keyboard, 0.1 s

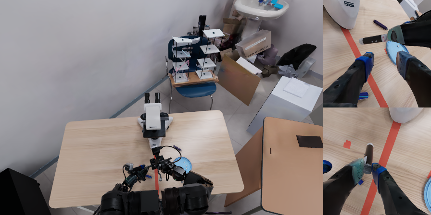R -72 1165 393, -35 84 41, 90 18 40, 12. L -119 1169 359, 65 24 73, 69 -60 -42, 29. Camera 1285, -2 83 56, 100 2 0

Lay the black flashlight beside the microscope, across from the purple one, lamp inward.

R> d1 f1 w1 i2 e2 j3 x12 L> a1 r4 w1 k3 q1 l2
